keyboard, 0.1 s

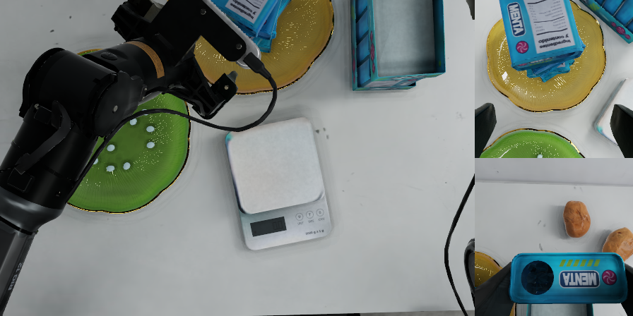R 200 576 296, -2 77 64, 100 -3 7, 79. L -61 602 130, 33 88 34, 70 1 -71, 99. Camera 805, -2 100 0, 100 2 0

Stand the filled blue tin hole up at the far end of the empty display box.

R> x5
